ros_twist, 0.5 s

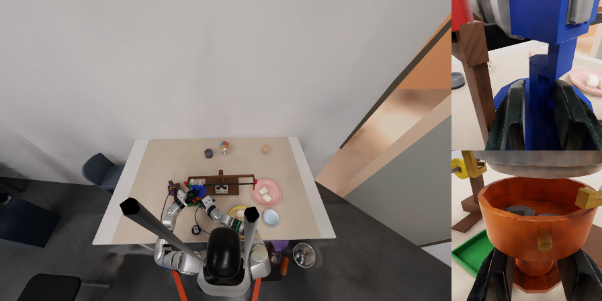R 358 160 96, 75 64 -17, 66 -75 8, 32. L 356 170 190, 74 -67 8, -68 -73 6, 20. Camera -71 -6 1077, 63 2 -78, 3 -100 0

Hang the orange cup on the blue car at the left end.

right_twist: {linear: {x: 0.001, y: 0.001, z: 0.020}, angular: {x: 0.00, y: 0.00, z: 0.01}}
right_gripper: {position: 0.000}
left_twist: {linear: {x: 0.000, y: 0.000, z: 0.002}, angular: {x: 0.00, y: 0.00, z: 0.00}}
left_gripper: {position: 0.000}
